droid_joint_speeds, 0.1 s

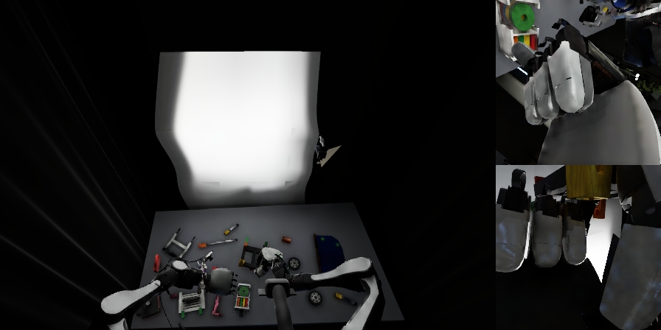R joints -40 -81 51 85 60 -98, 387 13 58, 7 79 -61, -96 22 18, 15, tips 32 94 73, 33 53 78, 25 75 10, 40 75 -2, 55 74 -18. L joints 45 -40 52 84 -56 38, 297 171 117, -25 4 -97, -14 -99 -1, 50, tips 33 -112 71, 34 -37 75, 16 -73 11, 30 -72 -4, 44 -72 -18. Camera -56 55 1193, 70 -2 -71, -4 -100 -2

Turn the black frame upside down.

[-0.25, 0.17, -0.18, -0.38, 0.11, 1.01, 1.00, 0.000, 0.000, 0.000, 0.000, 0.000, 0.000, 0.000, 0.000, 0.000, 0.000, 0.000, 0.000, 0.000, 0.000, 0.000, 0.00, 0.00, 0.00, 0.00, 0.00, 0.00, 0.41, 0.000, 0.000, 0.000, 0.000, 0.000, 0.000, 0.000, 0.000, 0.000, 0.000, 0.000, 0.000, 0.000, 0.000, 0.000]
